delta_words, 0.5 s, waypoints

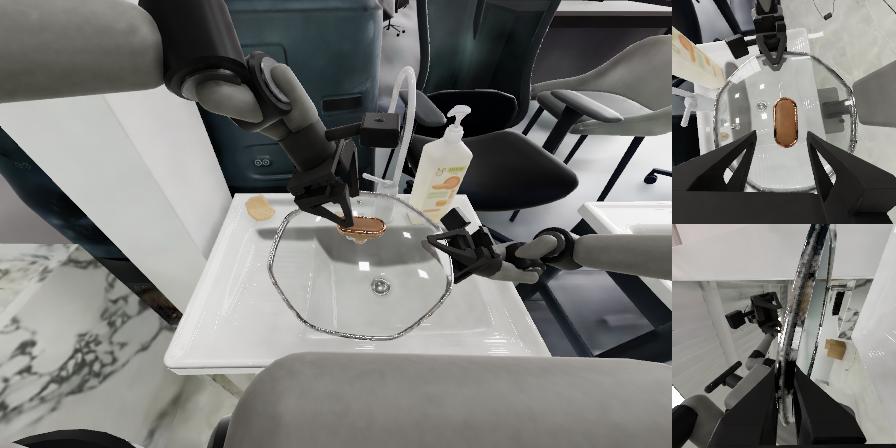R 160 336 278, -91 -42 -1, -42 91 3, 11. L 20 256 284, 49 87 -7, -18 3 -98, 62. Base. Camera 500, 0 72 69, 100 0 0

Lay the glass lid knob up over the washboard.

R right 0 tipaway 0 close 11 L right 3 down 34 near 2 ccw 3 open 1 B500500500
